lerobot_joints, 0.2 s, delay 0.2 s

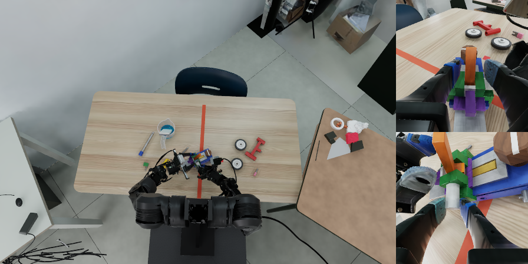R joints -9 13 -24 73 42 22 -14, 236 0 60, 54 69 -48, 33 -70 -64, 15. L joints -19 -24 59 41 -10 -25 -53, 275 24 94, 45 -88 -12, -89 -45 -1, 28. Camera -41 -6 1324, 35 1 -94, 2 -100 -1
{"right_j1.pos": -8.7, "right_j2.pos": 13.4, "right_j3.pos": -24.1, "right_j4.pos": 72.7, "right_j5.pos": 42.4, "right_j6.pos": 21.8, "right_j7.pos": -14.2, "right_grip.pos": 16, "left_j1.pos": -19.0, "left_j2.pos": -23.6, "left_j3.pos": 59.2, "left_j4.pos": 40.9, "left_j5.pos": -9.9, "left_j6.pos": -25.3, "left_j7.pos": -52.6, "left_grip.pos": 30}

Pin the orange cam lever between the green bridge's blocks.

{"right_j1.pos": -8.7, "right_j2.pos": 13.4, "right_j3.pos": -24.1, "right_j4.pos": 72.8, "right_j5.pos": 42.4, "right_j6.pos": 21.6, "right_j7.pos": -14.2, "right_grip.pos": 0, "left_j1.pos": -19.0, "left_j2.pos": -23.9, "left_j3.pos": 59.0, "left_j4.pos": 41.1, "left_j5.pos": -10.0, "left_j6.pos": -24.3, "left_j7.pos": -52.5, "left_grip.pos": 31}
